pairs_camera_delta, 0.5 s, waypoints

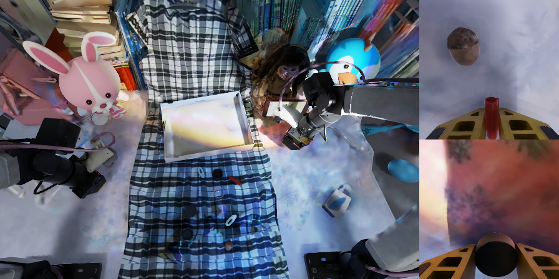R 262 -1 649, -15 37 92, 63 -68 38, 31. L -319 119 572, 7 35 93, 82 52 -25, 9. Camera 574, 2 -47 -88

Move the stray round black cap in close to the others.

R: position x=+0 y=+0 z=+0 rotation rx=-0.1 ry=+0.0 rz=+0.0 grip=-5 | L: position x=+66 y=-15 z=-79 rotation rx=-0.2 ry=+0.8 rz=+1.7 grip=-6
